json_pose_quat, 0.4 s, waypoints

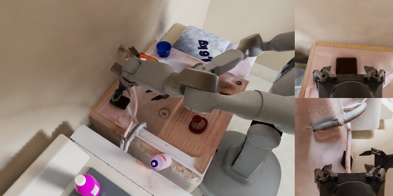R 577 211 56, 65 68 -34, 23 25 94, 88. L 725 298 58, 41 4 -91, 10 -100 0, 91. Camera 248 739 1001, 29 -46 -84, -84 -54 0
{"right": {"position": [0.577, 0.211, 0.056], "rotation": [0.214, 0.305, 0.760, 0.533], "gripper": 0.088}, "left": {"position": [0.725, 0.298, 0.058], "rotation": [0.009, -0.976, -0.049, -0.211], "gripper": 0.091}}

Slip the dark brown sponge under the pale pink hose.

{"right": {"position": [0.577, 0.212, 0.056], "rotation": [0.214, 0.304, 0.760, 0.533]}, "left": {"position": [0.742, 0.302, 0.011], "rotation": [0.014, -0.977, -0.051, -0.208], "gripper": 0.092}}
